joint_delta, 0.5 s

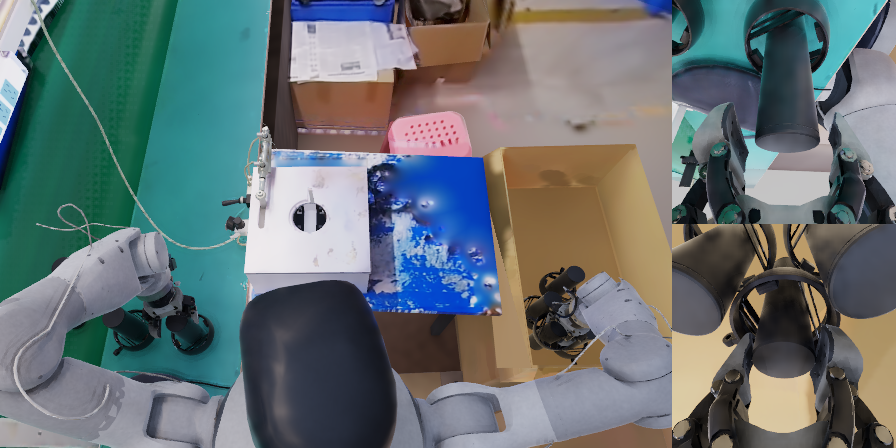R joints 67 -30 -123 -86 67 20 40, 256 -601 -30, -1 1 -100, -82 -57 0, 52. L joints 102 59 -80 -126 -72 16 -58, 220 326 163, -27 -7 -96, 26 -97 0, 76. Camera -37 -38 1181, 44 1 -90, 0 -100 -1

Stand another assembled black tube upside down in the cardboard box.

R487510511506497502496480 L500500500500500500500499
